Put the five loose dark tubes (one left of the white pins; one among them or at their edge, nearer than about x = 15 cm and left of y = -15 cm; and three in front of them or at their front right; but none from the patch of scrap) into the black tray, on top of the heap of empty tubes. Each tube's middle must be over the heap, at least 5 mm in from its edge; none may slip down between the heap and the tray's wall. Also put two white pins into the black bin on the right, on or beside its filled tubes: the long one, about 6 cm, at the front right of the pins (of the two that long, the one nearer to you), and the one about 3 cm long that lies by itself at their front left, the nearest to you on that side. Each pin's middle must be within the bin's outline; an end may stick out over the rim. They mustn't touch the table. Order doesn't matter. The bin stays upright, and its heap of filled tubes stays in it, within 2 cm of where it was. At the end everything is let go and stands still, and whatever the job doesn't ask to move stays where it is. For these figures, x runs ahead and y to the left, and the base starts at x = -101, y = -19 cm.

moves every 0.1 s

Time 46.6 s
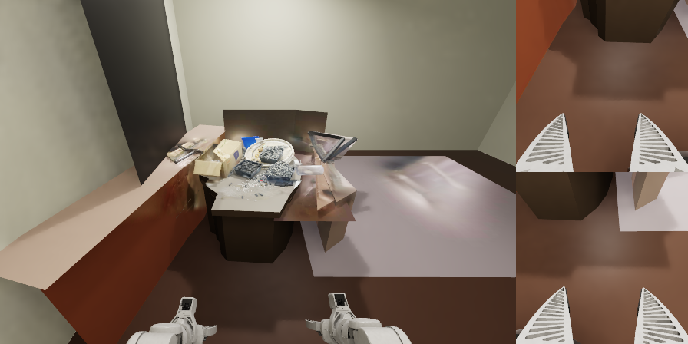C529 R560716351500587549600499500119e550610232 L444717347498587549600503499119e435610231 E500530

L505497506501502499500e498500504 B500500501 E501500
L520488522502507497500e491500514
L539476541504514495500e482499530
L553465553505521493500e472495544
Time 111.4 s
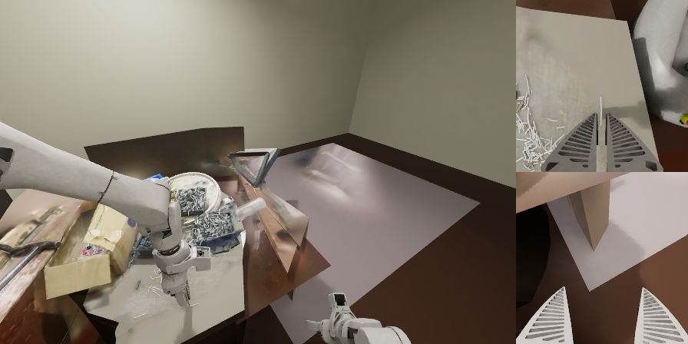C529 R562713352500587549600499500119e553608232 L446668343500600500521500402014e411513310 E500530

L504510501
L504510502
L504509501
L503507501
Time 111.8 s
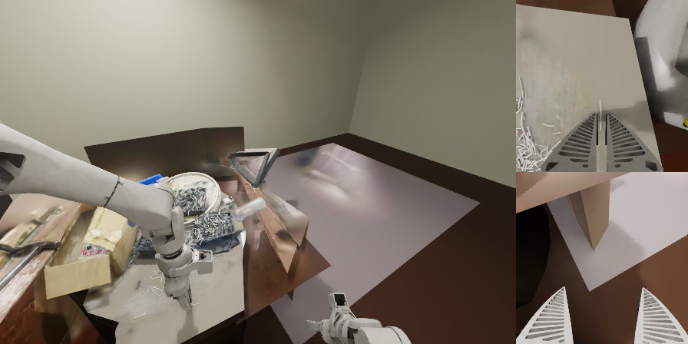C529 R562713352500587549600499500119e553608232 L447671343500600500521500402014e413515311 E500530

L502505501
L502504502
L502503502
L502502502
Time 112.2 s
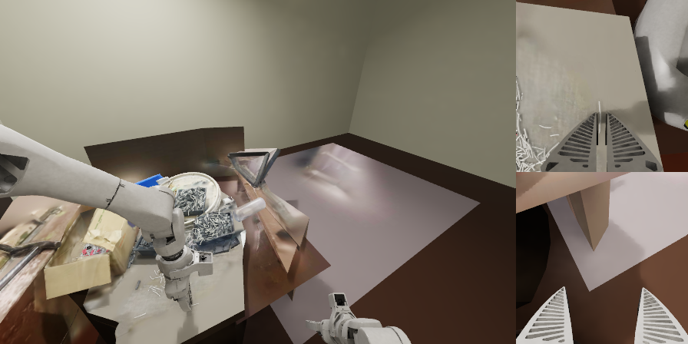C529 R562713352500587549600499500119e553608232 L447672342500600500521500402014e413516312 E500530

L502501502
L502501502
L502502502
L502502502501500500495
L502502502501500500495
L502502500
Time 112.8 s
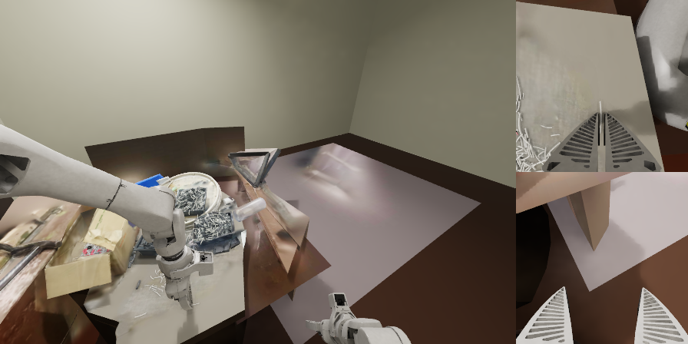C529 R562713352500587549600499500119e553608232 L447672343500600500521500402008e413517312 E500530

L501502500
L501502500
hold
L501502500
L501502501
L501502501500500500495
L501502500500500500495
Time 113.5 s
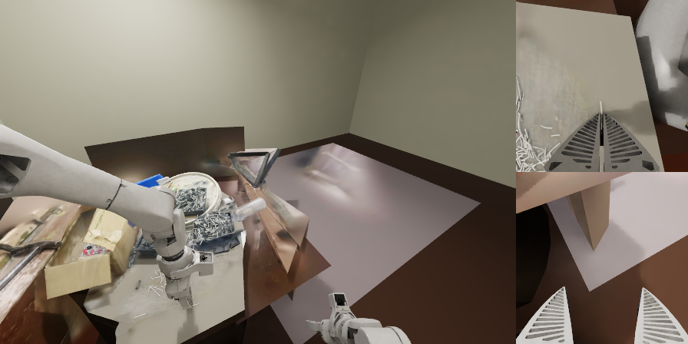C529 R562713352500587549600499500119e553608232 L447672343500600500521500402001e413516312 E500530

L501500500
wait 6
L500494500
L500488500
L500485500
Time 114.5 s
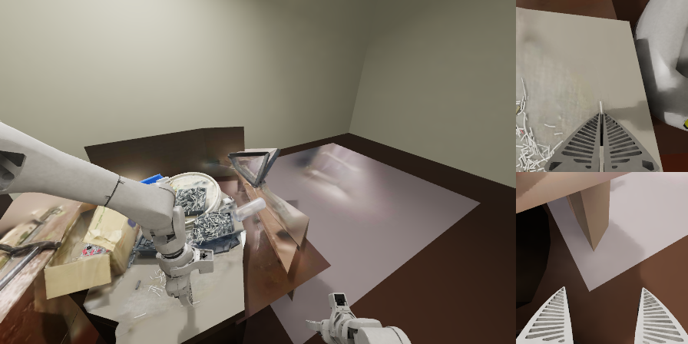C529 R562713352500587549600499500119e553608232 L448669343500600501521501402001e413515311 E500530

L500485499
L499491499
L499497499
hold
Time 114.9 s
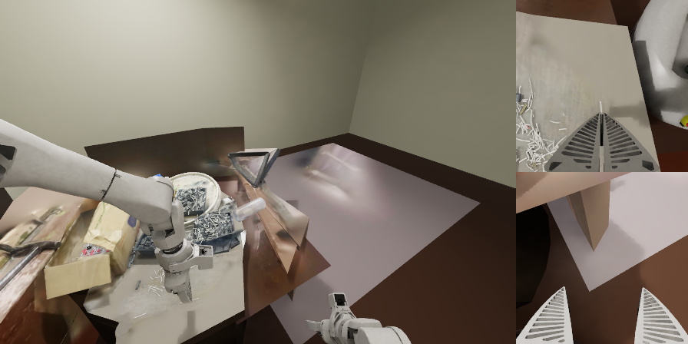C529 R562713352500587549600499500119e553608232 L448666343500600501521501402001e412512310 E500530

L500500498
L500500498
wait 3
L501495520503501499500e501499500
L506479570512504499500e505494502
L511452630524509499500e512488504
L514426656529512500500e516483505
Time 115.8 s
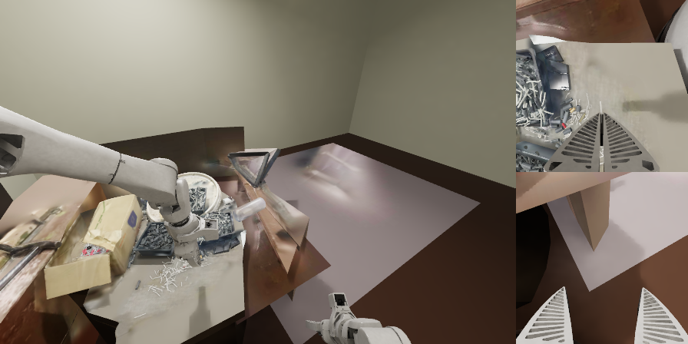C529 R562713352500587549600499500119e553608232 L450653377502598522513521403001e414509311 E500530

L509448597518507500500e511489503
L507443585516506501500e511490503
L507430592518508503500e512489503
L506436577516507502500e510490502
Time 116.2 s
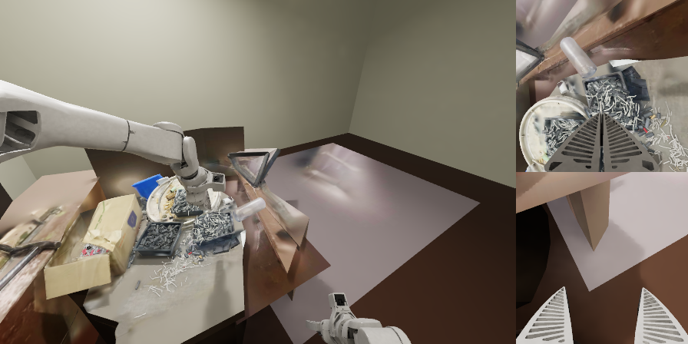C529 R562713352500587549600499500119e553608232 L453628414503589545502545411001e419505312 E500530

L502474530506503501500e504496501
L501493508
L501498503
L500499503
